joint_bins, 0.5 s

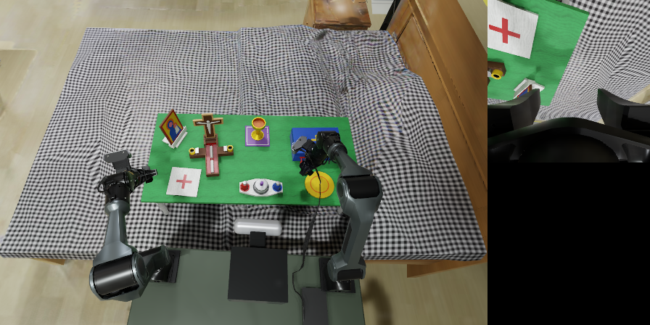R joints 8 119 -80 3 54 -44, 402 -233 332, 7 4 -100, -76 65 -3, 65. L joints 21 68 -42 1 39 0, 263 397 460, 50 18 -85, -34 94 0, 71. Camera -138 21 1347, 47 1 -88, 5 -100 2

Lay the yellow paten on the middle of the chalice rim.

129 136 122 126 132 127 195 128 128 128 128 128 128 211
